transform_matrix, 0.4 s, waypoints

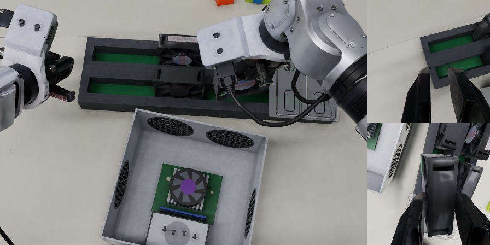R 378 -40 168, 8 22 -97, 96 24 14, 27. L 385 219 154, 69 -23 -69, -31 -95 1, 17. Camera 89 35 721, 34 1 -94, 4 -100 0
right matrix: -0.262 0.961 0.082 0.378 0.945 0.239 0.225 -0.040 0.196 0.137 -0.971 0.168; gripper: 0.027
left matrix: 0.657 -0.306 0.689 0.385 -0.205 -0.952 -0.228 0.219 0.725 0.008 -0.688 0.154; gripper: 0.017

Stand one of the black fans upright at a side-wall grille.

right matrix: -0.686 0.725 -0.057 0.307 0.702 0.681 0.209 -0.034 0.190 0.104 -0.976 0.181; gripper: 0.000
left matrix: 0.658 -0.306 0.688 0.385 -0.204 -0.952 -0.229 0.219 0.725 0.011 -0.689 0.154; gripper: 0.018
